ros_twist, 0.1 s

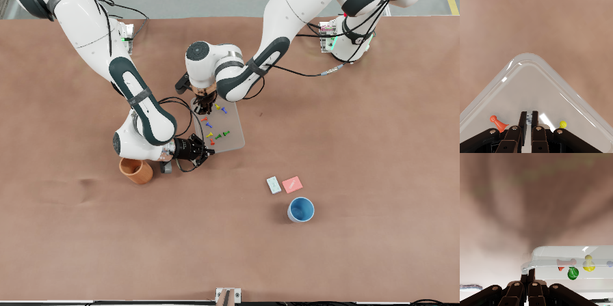R 488 -58 31, -16 73 -66, -98 -21 0, 4. L 303 -74 17, 0 0 -100, -83 56 0, 10. Camera 866 32 1037, -35 -2 -94, 0 100 -2

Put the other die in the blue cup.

right_twist: {linear: {x: 0.000, y: 0.000, z: 0.000}, angular: {x: 0.00, y: 0.00, z: 0.00}}
right_gripper: {position: 0.000}
left_twist: {linear: {x: -0.001, y: 0.003, z: 0.042}, angular: {x: 0.00, y: 0.00, z: 0.00}}
left_gripper: {position: 0.000}
